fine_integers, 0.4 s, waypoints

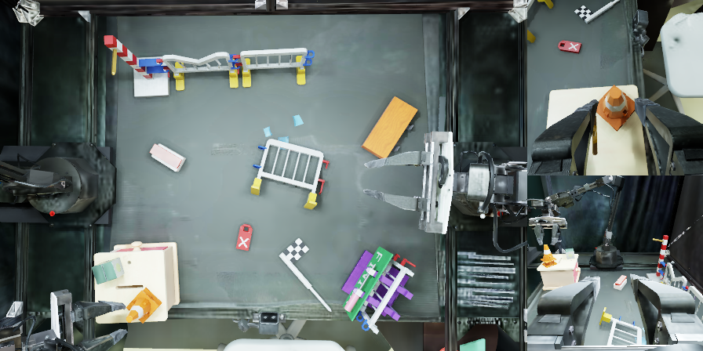R 14 -160 305, 5 100 -5, 100 -5 2, 33. L -249 275 201, 5 -77 -63, -100 -5 -1, 35. Camera 8 -8 853, 2 3 -100, 0 -100 -3
1433,-16048,30548,-12768,-12347,-12376,3292,-24930,27538,20144,17459,-16614,8329,3517

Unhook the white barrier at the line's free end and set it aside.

5393,-11944,30172,-14783,-14082,-12368,3152,-25384,28996,21889,17432,-16554,8112,3624
